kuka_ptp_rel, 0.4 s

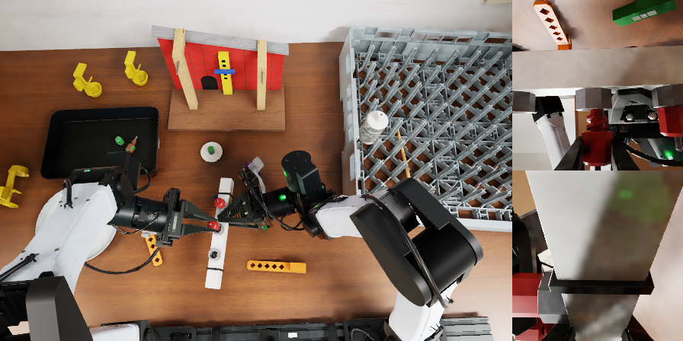R joints 32 114 41 45 -68 66, 238 84 91, -21 96 -17, -1 -18 -98, 24. L joints 3 90 51 -65 60 -72, 217 111 139, -9 -88 -47, 99 -12 4, 17. Camera 70 27 792, 36 -1 -93, -4 -100 0

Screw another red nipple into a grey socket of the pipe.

R: PTP_REL {A1 -0.08, A2 -0.03, A3 -0.01, A4 0.13, A5 -0.15, A6 -0.01}
R: GRIP(11.7)
L: PTP_REL {A1 0.31, A2 0.43, A3 0.23, A4 -0.40, A5 -0.06, A6 0.72}
L: GRIP(2.6)
